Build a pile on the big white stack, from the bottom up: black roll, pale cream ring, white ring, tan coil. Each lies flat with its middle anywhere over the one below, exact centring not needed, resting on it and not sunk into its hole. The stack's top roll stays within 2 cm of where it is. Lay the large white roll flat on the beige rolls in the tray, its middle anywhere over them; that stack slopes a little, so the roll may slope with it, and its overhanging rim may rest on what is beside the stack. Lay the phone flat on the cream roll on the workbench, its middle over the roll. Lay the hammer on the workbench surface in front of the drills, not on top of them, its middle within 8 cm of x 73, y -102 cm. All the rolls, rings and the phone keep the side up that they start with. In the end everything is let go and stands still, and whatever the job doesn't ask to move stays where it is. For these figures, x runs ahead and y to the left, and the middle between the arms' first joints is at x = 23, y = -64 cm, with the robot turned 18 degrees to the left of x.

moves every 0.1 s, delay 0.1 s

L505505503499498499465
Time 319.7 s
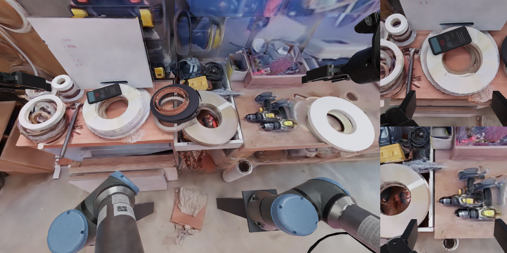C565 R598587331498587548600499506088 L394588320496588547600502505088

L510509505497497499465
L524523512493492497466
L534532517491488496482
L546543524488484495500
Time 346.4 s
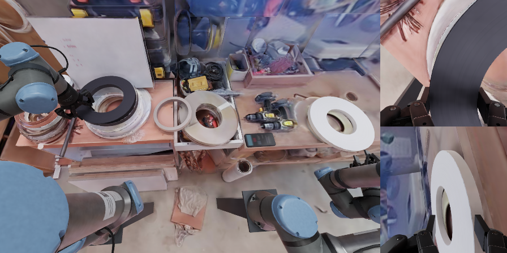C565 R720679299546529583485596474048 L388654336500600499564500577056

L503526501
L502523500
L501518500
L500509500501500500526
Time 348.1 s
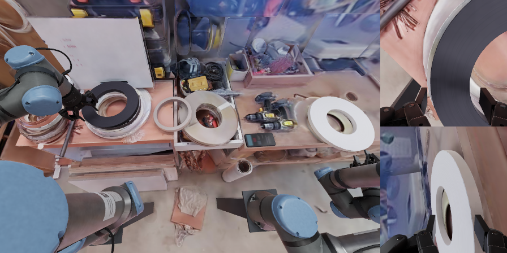C565 R720679299546529583485596474048 L391653336501600499564500577057

L556492500500500497500
L565497501500500496500
L573501500500500496500
L573502500500500496500
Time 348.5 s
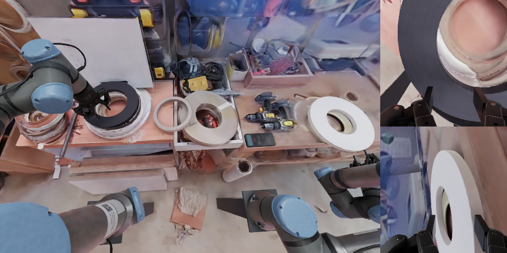C565 R720679299546529583485596474048 L414650336505600499565497576051

L573506499500500496500
L572509500500500496500
L570519500500500496500
L568525500500500496500
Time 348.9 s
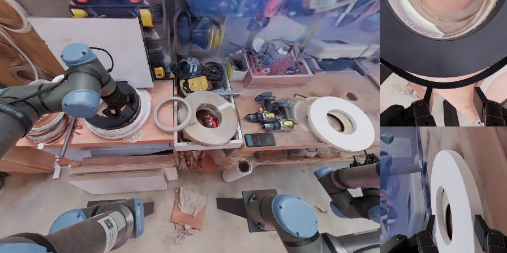C565 R720679299546529583485596474048 L438652336510600499564494576051

L559530499500500496500
L552531499500500496500
L535524499
L524517500
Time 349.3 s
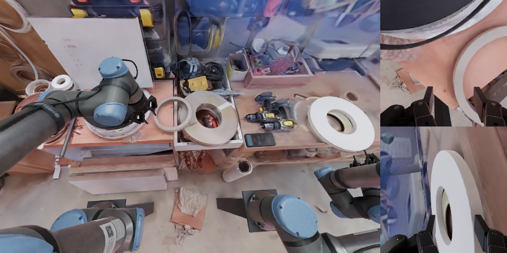C565 R720679299546529583485596474048 L461664335515599500564491576051

L509507500
L504504500
hold
hold
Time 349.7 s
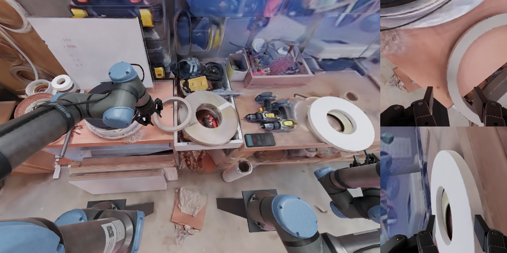C565 R720679299546529583485596474048 L463666335515599500564491576051

hold
L501506500
L502512500
L504526500
L506536501
L506538501
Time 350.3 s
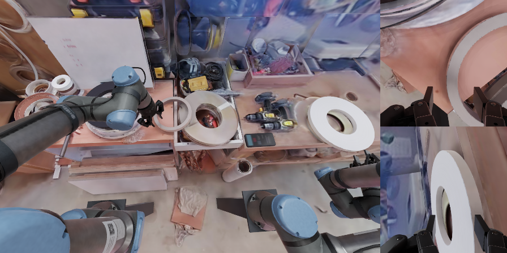C565 R720679299546529583485596474048 L464672335515599500564490577051

L506533500
L504524499
L503518499
L501508500500500500460
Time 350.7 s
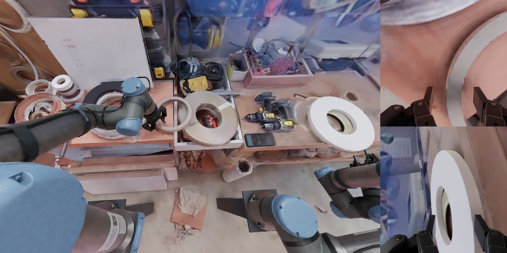C565 R720679299546529583485596474048 L466684336515599500564490577051

L501503500500500500460
L500500500500500500460
L500500500500501500468
L500500500500501500481
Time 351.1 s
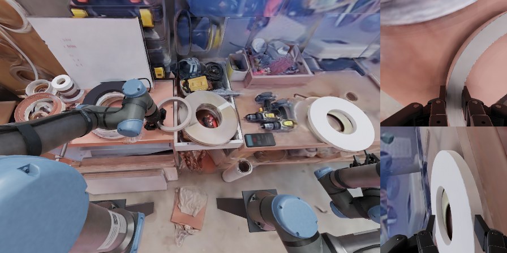C565 R720679299546529583485596474048 L466684336515599500564490576020

L500500500500500500481
L500500500500500500481
hold
hold
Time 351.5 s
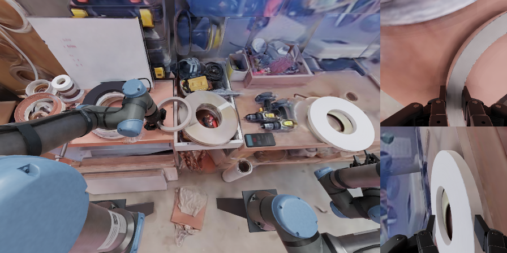C565 R720679299546529583485596474048 L466684336515599500564490576020

hold
hold
R501504500503500498500 L500493500
R502509501506500497500 L500485500
R504519501512500493500 L500463501500500502490
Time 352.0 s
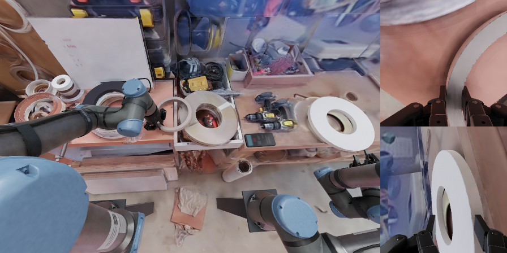C565 R721681299547526584487597478048 L466683335515599499564491576020

R506526501516500491500 L500447502500499504490
R506527504517499491500 L500430502501499505490
R505522508514498493500 L499425501501500505490
R503512519508495496500 L488430501501500504490
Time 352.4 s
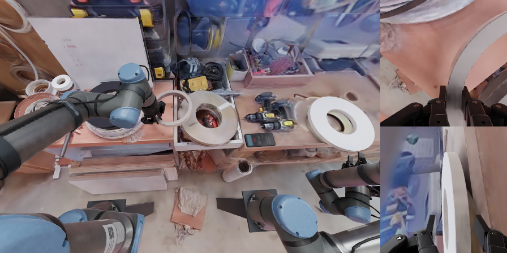C565 R723689300548503588498600497048 L466660335510600499564494576020

R502506528503493498500 L478440501501500504490
R501501527500493500500 L456462502501499503490
R501501521500494500500 L442476503501500503490
R501501510500496500460 L427493502
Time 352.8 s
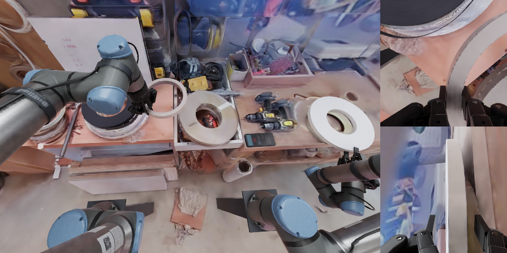C565 R723691309541500591500600500048 L455645336506600500564496576020

R500500505500498500460 L425498501500500502490
R500500500500500501460 L423502501
R500500499500500500470 L424501502500500502490
R501500500500500500477 L423502501500500502490
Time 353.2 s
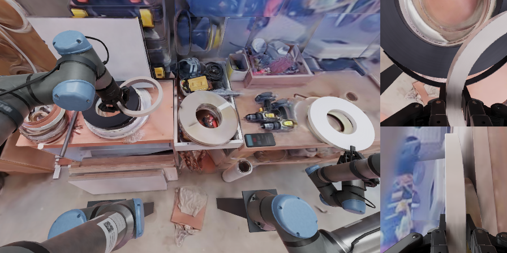C565 R723691310539500592500600500024 L428644337504600500564498577020

R500500500500500500477 L423502501
R501500500500500500477 L428502501500500502490
L434502501
L453500502501500502490
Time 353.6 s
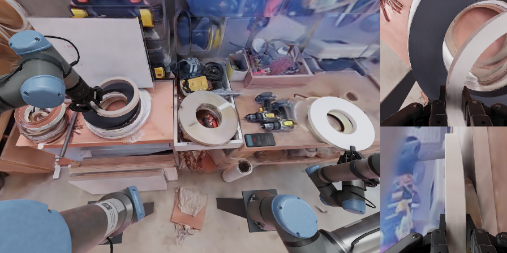C565 R723691310539500592500600500024 L401645337502600499564500576020

L468500502
L487499501
L494500500
L499499501
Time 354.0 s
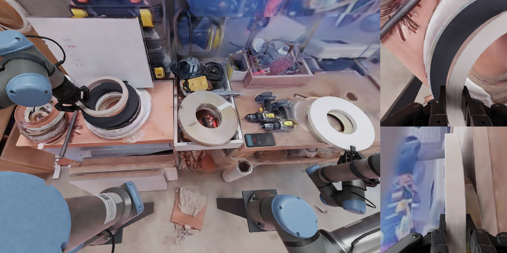C565 R724691310539500592500600500024 L390646337500600500564500576020

hold
R504500495
R508500491
R512500487
R512500488
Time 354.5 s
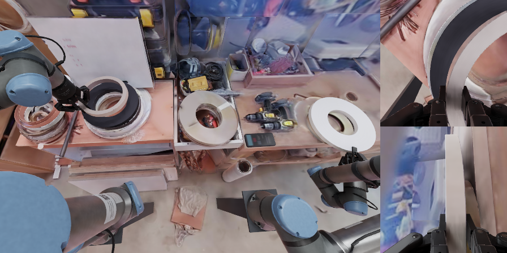C565 R726691308538500592500600500024 L390645338500600500564500576020

R508500491500501500524
R504500496500501500524
R501500499500501500524
R500500500500500500516
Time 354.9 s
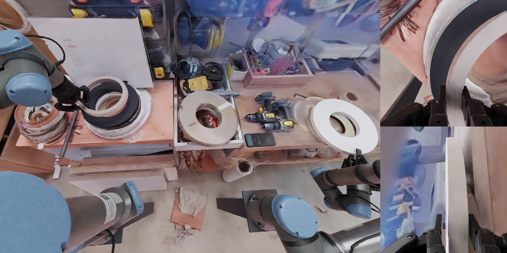C565 R728691306539500592500600500038 L390645338500600500564500576020

hold
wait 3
R502500504
R504500507
R506500510
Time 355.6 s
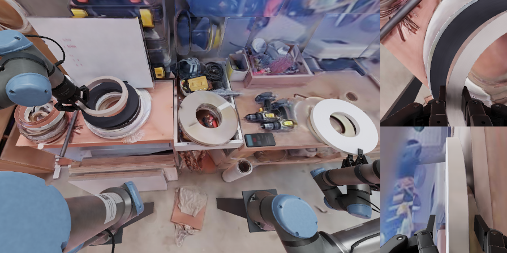C565 R728691306539500592500600500048 L390645338500600500564500576020

R505500510
R503500507500500501460
R501501503500500501460
R500500500500500500460
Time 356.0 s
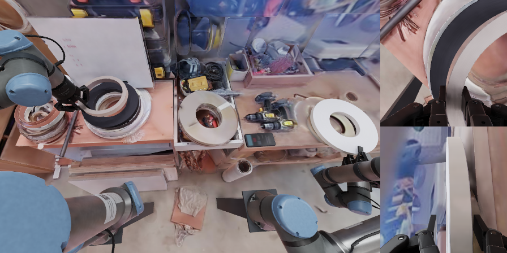C565 R730691309539500592500600500031 L390645338500600500564500576020

R500500500500500500470
R500500500500500500477
R500500500500500500477
R500495500500500500477 L500507500
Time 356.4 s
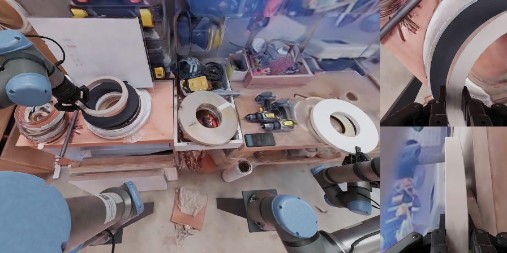C565 R730691309539500592500600500024 L390645338500600500564500576020

R500489500 L500513501
R500476500 L501523501
R500466500 L501526501
R500452500 L502524500
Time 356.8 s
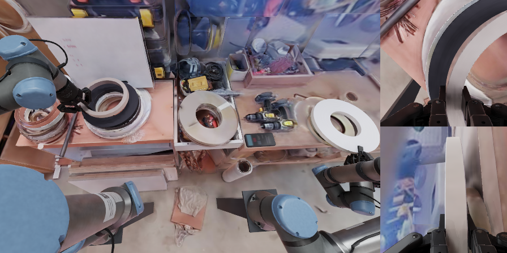C565 R730684309539501592499600499026 L390652338500600500564500577020

R500444500501500499475 L501518499
R501444500501500499473 L502510499499500500526
R500451500500500500470 L501505499499500500526
R500465500500500500468 L501501500499500500526
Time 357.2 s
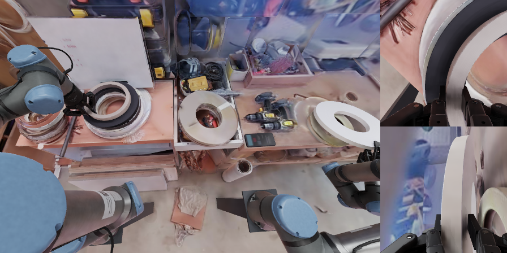C565 R730666309539501592499600500035 L390656338500600500564500577029

R500475500500500499466 L501501499500500500516
R500489500501500499465
R500493500500500500464
R500497500500500500464
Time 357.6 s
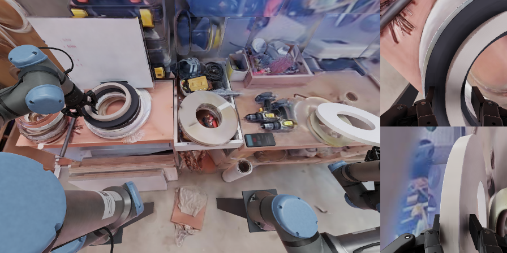C565 R730661309539501592500600500036 L390656338500600500564500577046

R500498500
R500498500
R500498500
R500498500
R500498500
R499502498
R499507497
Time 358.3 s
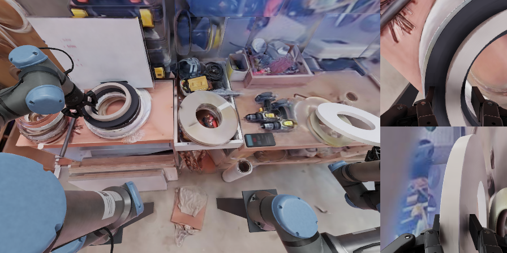C565 R730661309539501592499600499036 L390656338500600500564500577046

R499519492
R500529490
R499538488500501500490
R499541489500501500467
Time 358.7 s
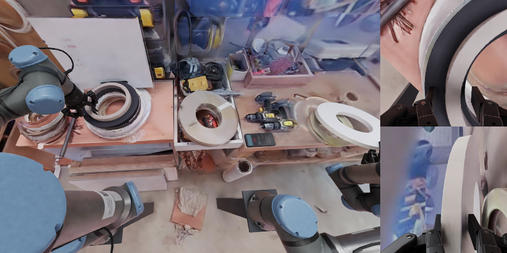C565 R730669306539500592500600500032 L390656338500600500564500577046

R499542490500502500468
R500541492500501500470
R499536495500501501472
R500531497500501501473
